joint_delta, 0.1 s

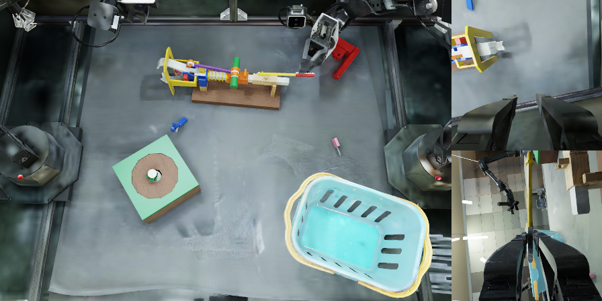R joints -64 34 15 67 106 -50, 194 -160 131, -81 59 -4, 0 -8 -100, 4. L joints 50 5 4 0 80 153, 299 219 176, 0 -1 -100, 24 97 -1, 24. Camera -248 -5 862, 32 2 -95, 2 -100 -2

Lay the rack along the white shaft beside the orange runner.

R499515485503501494496 L500500500500500500498
